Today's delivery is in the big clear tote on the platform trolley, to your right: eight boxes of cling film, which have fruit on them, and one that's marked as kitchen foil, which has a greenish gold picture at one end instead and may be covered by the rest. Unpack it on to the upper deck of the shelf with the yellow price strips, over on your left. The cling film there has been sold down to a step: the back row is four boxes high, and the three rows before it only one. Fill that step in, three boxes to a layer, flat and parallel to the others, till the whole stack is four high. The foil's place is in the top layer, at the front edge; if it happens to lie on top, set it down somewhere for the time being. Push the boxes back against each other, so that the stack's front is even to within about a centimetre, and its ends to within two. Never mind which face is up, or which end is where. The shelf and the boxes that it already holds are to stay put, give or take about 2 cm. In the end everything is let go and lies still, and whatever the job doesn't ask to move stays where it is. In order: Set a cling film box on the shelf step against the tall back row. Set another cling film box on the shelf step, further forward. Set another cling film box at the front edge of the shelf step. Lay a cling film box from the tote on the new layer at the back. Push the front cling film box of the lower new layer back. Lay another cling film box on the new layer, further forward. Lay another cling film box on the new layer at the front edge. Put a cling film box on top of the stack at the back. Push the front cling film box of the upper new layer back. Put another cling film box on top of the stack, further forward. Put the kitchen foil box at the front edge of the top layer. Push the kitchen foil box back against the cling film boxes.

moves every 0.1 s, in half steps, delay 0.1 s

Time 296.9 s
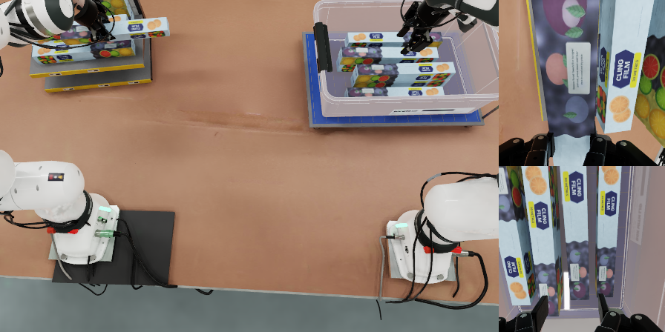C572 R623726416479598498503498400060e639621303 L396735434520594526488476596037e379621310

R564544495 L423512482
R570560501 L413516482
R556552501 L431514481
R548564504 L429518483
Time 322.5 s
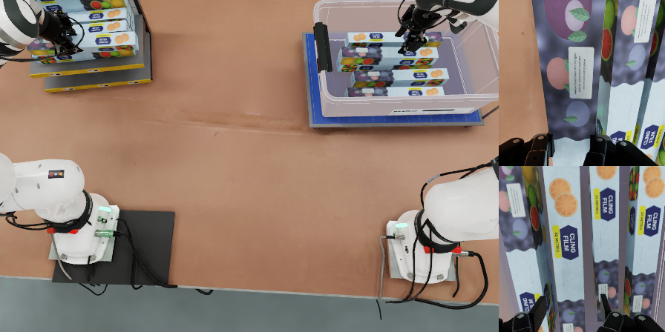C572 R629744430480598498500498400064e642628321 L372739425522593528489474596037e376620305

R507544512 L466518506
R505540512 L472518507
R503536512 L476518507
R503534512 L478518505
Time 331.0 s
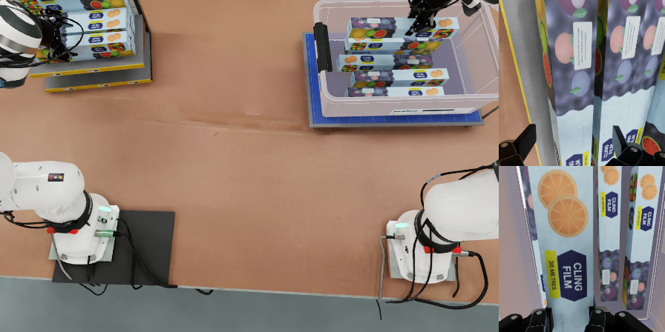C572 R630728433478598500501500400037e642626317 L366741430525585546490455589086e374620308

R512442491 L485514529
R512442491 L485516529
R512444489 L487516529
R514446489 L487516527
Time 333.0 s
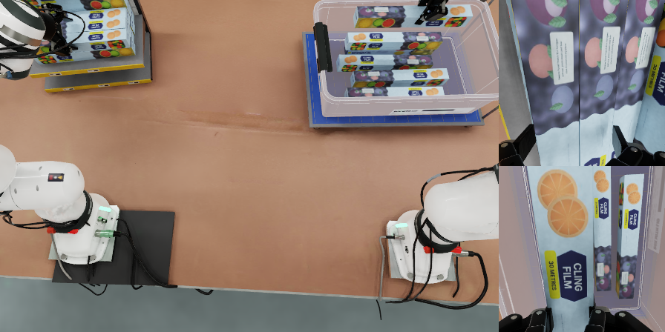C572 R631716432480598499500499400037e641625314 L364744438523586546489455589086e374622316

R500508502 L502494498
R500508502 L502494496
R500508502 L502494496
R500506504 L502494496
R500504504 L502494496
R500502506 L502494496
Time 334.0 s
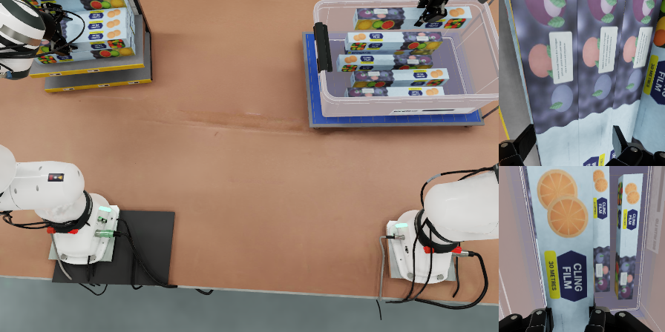C572 R631717431480598498500498400037e641625314 L364743438523586547489455588086e374622316

R500498504 L502500496
L502500494
L502502494
L502502496
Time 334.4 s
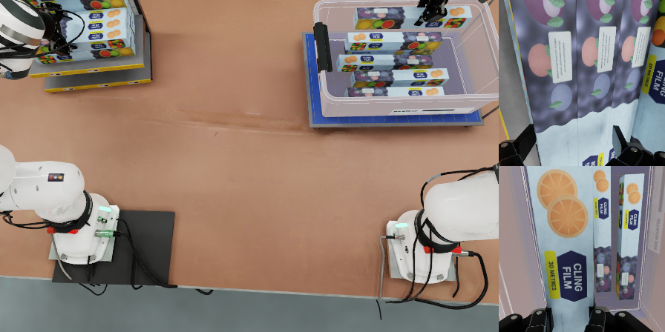C572 R631717432480598499500499400037e641625314 L364743438523585547489454588086e374622316

L502502496
R482500495 L503498486
R463502490 L505494476
R435502481 L505476470
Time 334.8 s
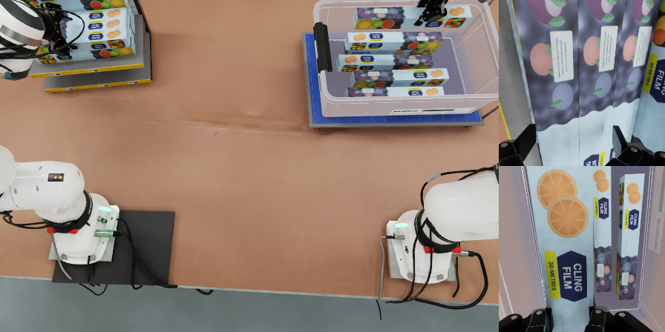C572 R631717432480598499500499400037e641625314 L364743438523585547489454588086e374622315

R415504472500502502490 L504458466
R420504470 L503458470
R420504464 L520450465494500500494
R422500458 L538448460492500500494
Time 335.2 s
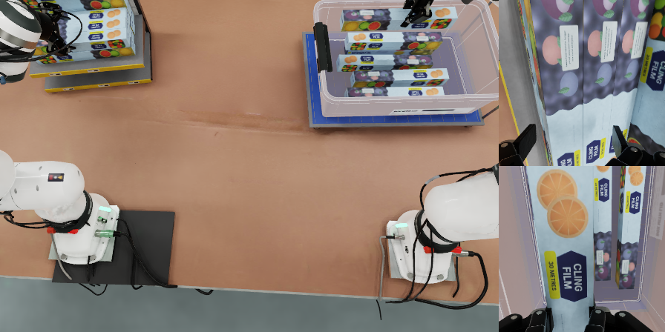C572 R620718431480598498501499400037e639625314 L365738434523585548490453588086e375620308

R426496455 L548448460490500500494
R424494452 L562458463488500501500
R424494452500506502490 L570470465486502503500
R424494452500506504490 L579480468486502503500
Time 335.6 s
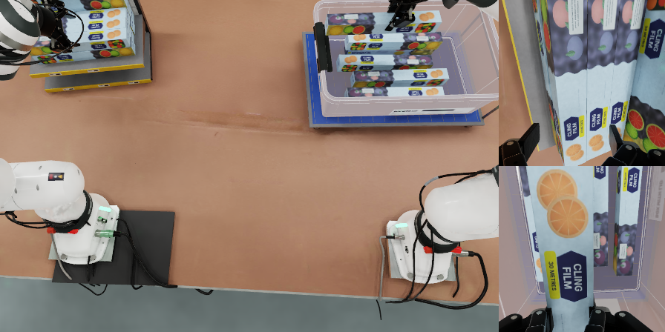C572 R609719428480598498501498400037e637624313 L374730430525586545490456589080e376620299

R444494457500506504490 L557490475488500505500
R444494459502504504490 L555492477486498505500
R440496457502504504490 L559492477486498505500
R430496455500506504490 L569488477484500505500
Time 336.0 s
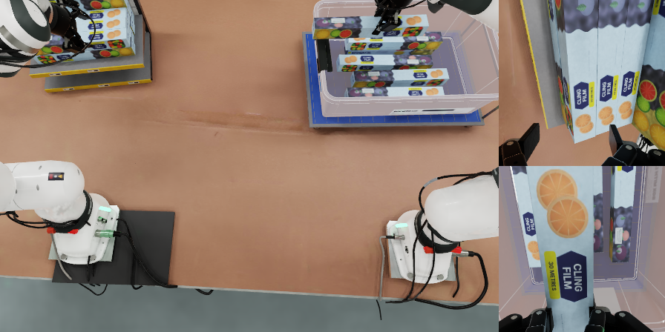C572 R599719425480598498501499400037e636624311 L386728427526588541492460591080e379620294

R440494457500506504490 L553488483488500505500
R438494457500506504490 L555484483488500505500
R436494457500504504490 L559482485488498505500
R430496455500504504490 L571480485486498505500
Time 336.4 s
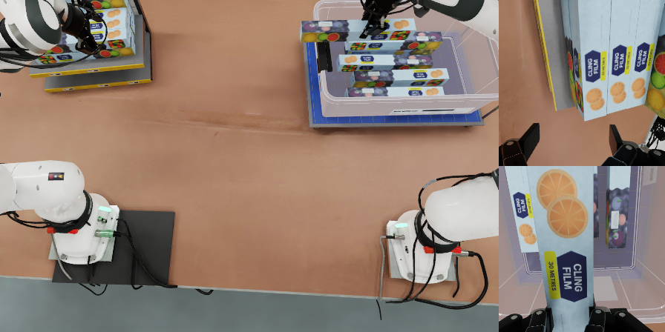C572 R590719422479598499500499400037e634624310 L397726423527589536494464593080e381620291

R444494461500504504490 L558482491488498505500
R442496459500504504490 L562480491488500505500
R440496459500506504490 L566480491488500505500
R432496457500506504490 L576478488486500505500
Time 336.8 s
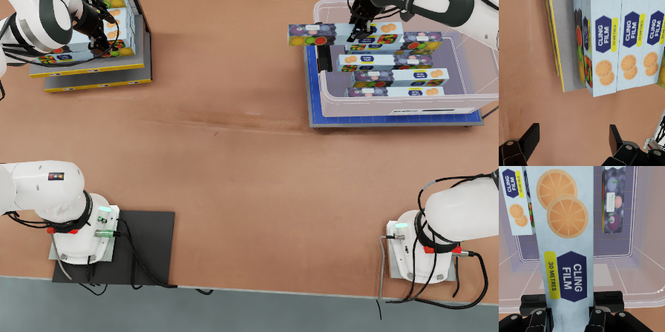C572 R580720419479598499501499400037e633624309 L408724420527591531495469595080e383620289

R446496461500506504490 L560482493490498504500
R442496461500504504490 L564480493490498504500
R442498463 L566480491488498505500
R434500461500504504490 L578478488486500505500
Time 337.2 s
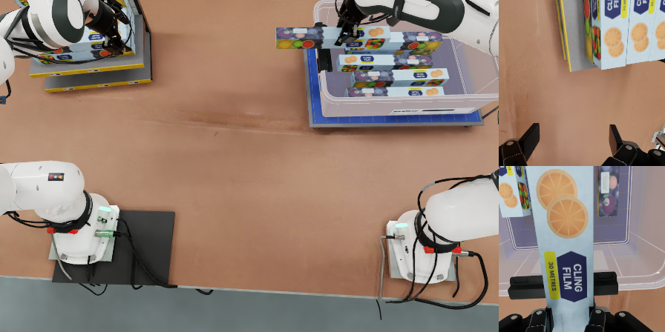C572 R572720416478598499500499400037e631624309 L418722418527592528496472596080e384620289

R446500465 L562480495488500505500
R442502465 L564482497490500504500
R440504467 L568484497488498505500
R432504467 L578484494486498505500
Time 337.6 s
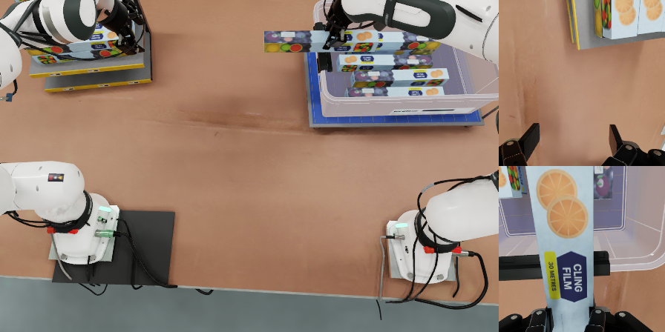C572 R562719412477597499500499400037e630624308 L430718414528593523498477597080e385621289

R445506473 L564488501488498505500
R443508475 L568490505488500505500
R439510479500504502490 L572492507486500505500
R431510479 L584492506484500505500
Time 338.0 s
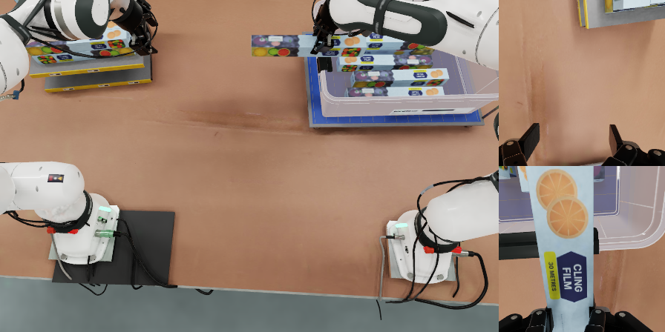C572 R553720408476597499499499400037e628624308 L441715410528594519499481598080e386621289

R443508483 L569494511486500505500
R439506485 L573494513488500505500
R435504487 L577492510486498505500
R427504487 L586490506486498505500
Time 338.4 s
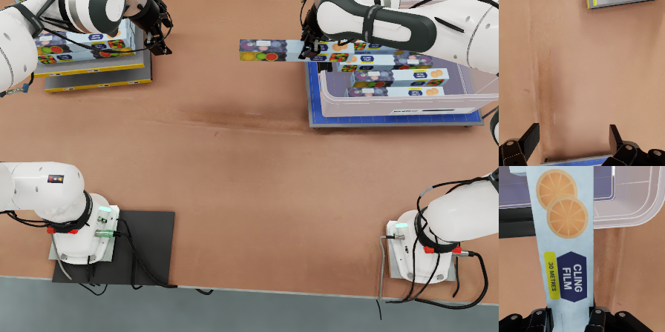C572 R544721405476597500499500400037e626624309 L452713408528595514501485599080e387620292

R439504491 L571492511488498505500
R434506493 L573492511488500503500
R432506497 L575492510486500503500
R424506498498504502490 L584490508486498505500
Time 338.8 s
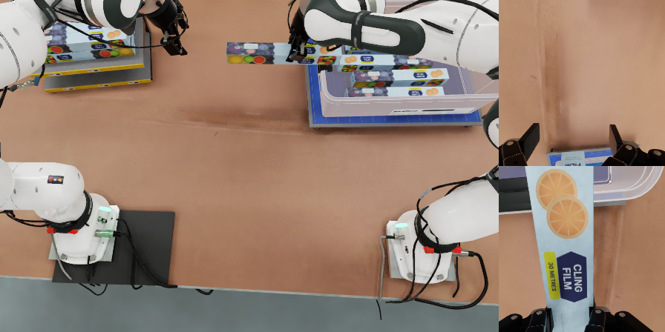C572 R535721403476597500499500400037e624626311 L463711405528596509502490599080e388620297

R436506497 L571492515488498505500
R438506501 L577498514488498505500
R438506503 L581504514486498503500
R434504505 L589506514486498503500
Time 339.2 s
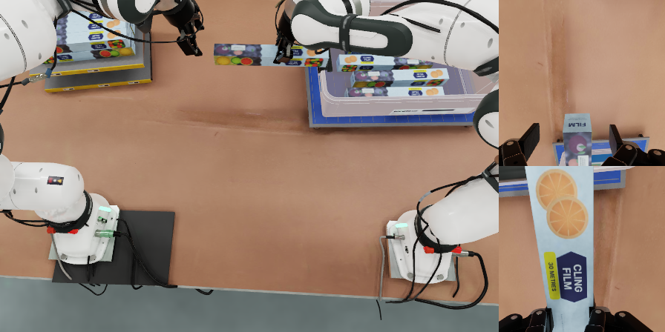C572 R526722402475597500498499400037e621628315 L475709402527596505504494600080e389621303

R446502503 L573508519488498503500
R448502502 L573524523490498504500
R452502502 L571538525494496504500
R454502502 L573548525494496504500
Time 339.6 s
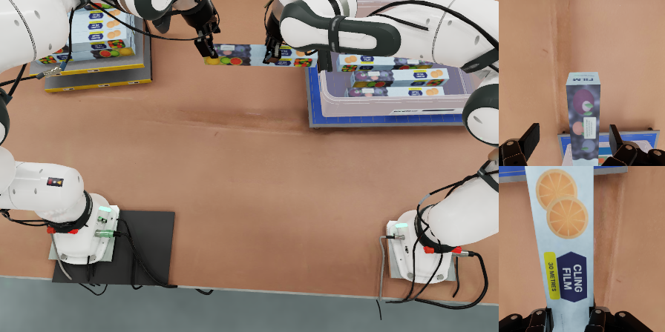C572 R518722403475597500498500400037e618630319 L485710400527596500505498600080e390622311

R464500500 L561540527496494502500
R470500499 L556540531498494500500
R476500499 L546536534500494500500
R480498499 L542534534500494502500
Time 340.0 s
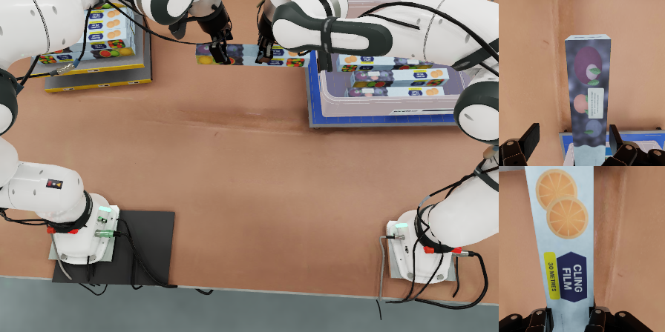C572 R514723403474597500498500400037e616632321 L493715399526596498506500600080e392624318

R484498497 L540532532500494502500
R486498495 L536528532500494502500
R490498494 L532524533502494502500
R494498494 L528522533502494502500
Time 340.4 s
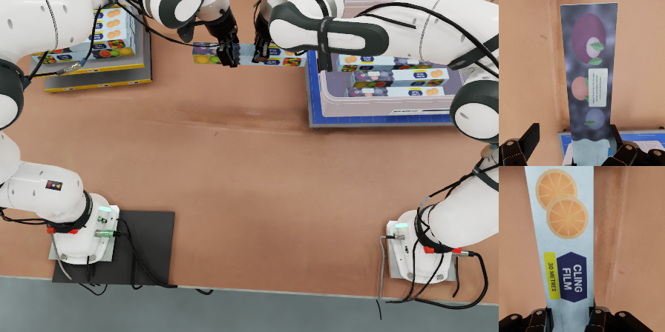C572 R511723404474597501498500400037e615633322 L497719399526596498506501600080e393625322

R498498494 L527522531502494502500
R500498494 L527522531500494502500
R500498492 L525522531500492502500
R498498494 L522520533500492500500
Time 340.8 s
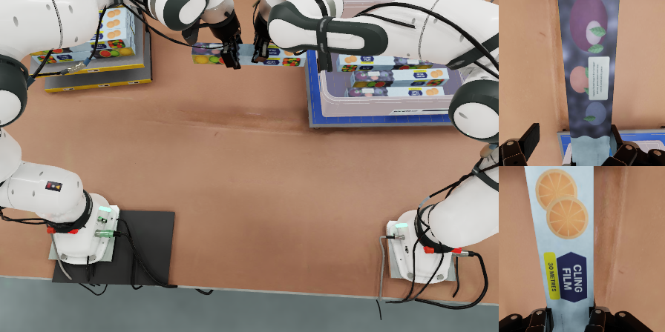C572 R511723404474597500497500400037e614634322 L500720399526597498506501600080e394626324

R496500496 L516516533502494500500
R498500498 L512514533502494502500
L510512534502494502500
L510510532502494502500
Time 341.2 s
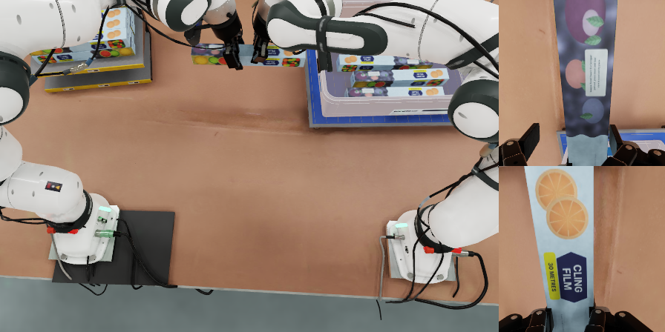C572 R510723403475597500497499400037e614634323 L501721400526596498506501600080e394627326

L511510527
L509510520
L505508512
L500504506
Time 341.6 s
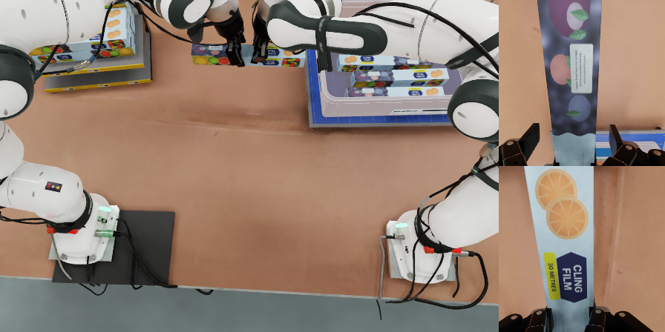C572 R510723403475597499497499400037e614634323 L502722403526597499504500600080e395628329

hold
L496494498
L496494496
L494494496
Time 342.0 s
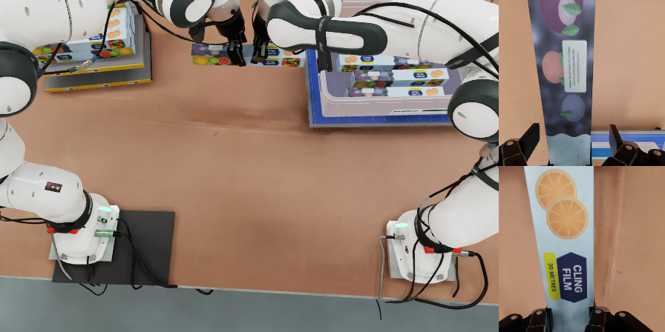C572 R510723403475597499497499400037e614634323 L503723404526596498503501600080e395629331

L492496496
L492496496
L492496496
L492496496
L492498496
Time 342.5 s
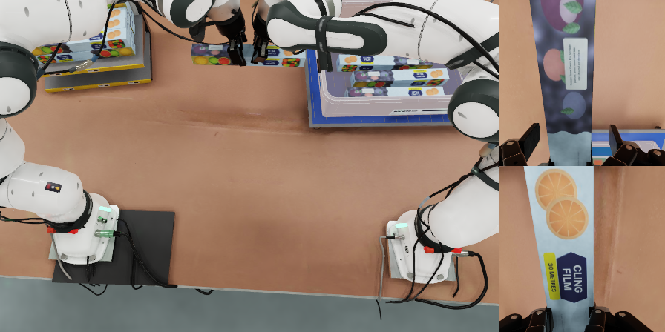C572 R510723403475597499497499400037e614634323 L503723404526596499503500600080e395629330

L492502496
L492504494
L494504496
L498502498
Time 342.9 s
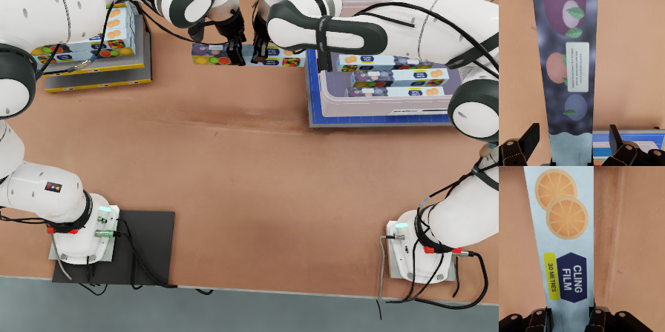C572 R511723403475597499497499400037e614634323 L503722404526597499503500600080e395628330

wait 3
L500504498
L500508498
L500508498
L500506498
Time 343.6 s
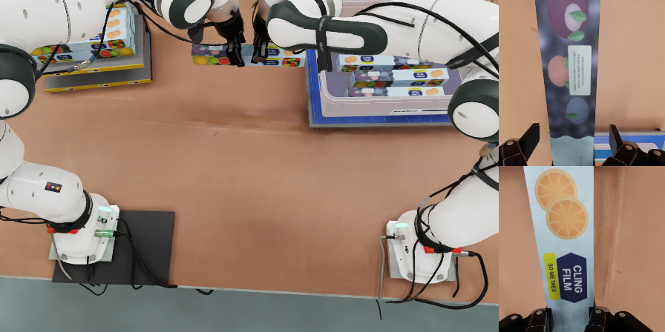C572 R511723403475597499497499400037e614634323 L502723403525597499503500600080e395628329

hold
hold
L502500502500500498460
L502500502500500498460
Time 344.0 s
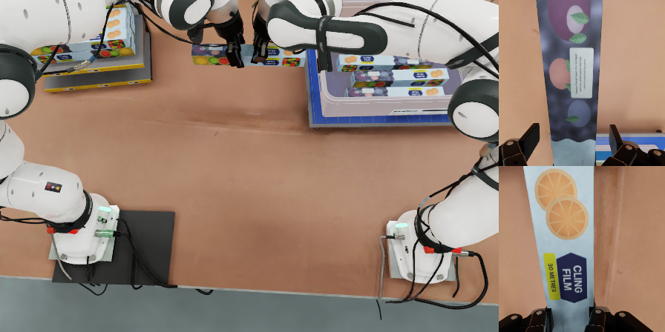C572 R511723403475597499497499400037e614634323 L502724403525597499503500600080e395628329

L504500502500500498460
L504500502500500498460
L504500500500500498460
L502500500500500498460
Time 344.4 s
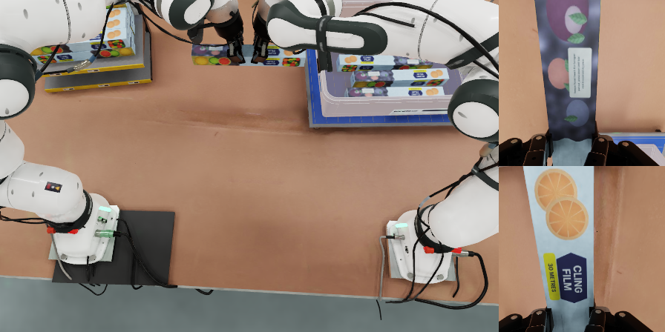C572 R511723403475597499497499400037e614634323 L502723403525597499503500600040e395628329

L502502498500500498463
L502502498500500500463
L502502498500500500463
hold
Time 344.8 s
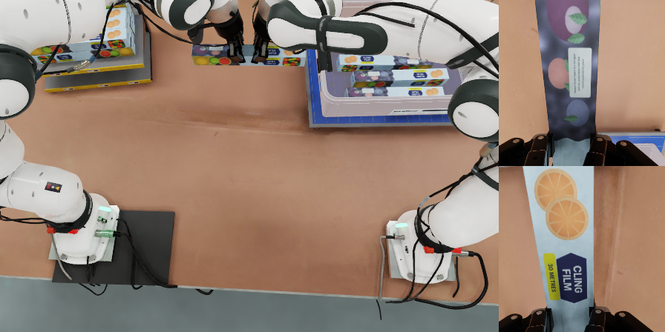C572 R511723403475597500497499400037e614634323 L502723403526597499503500600037e395628329

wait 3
R498500498500500500540
R498500498500500500540
R498500498500500500540
R498500498500500500532
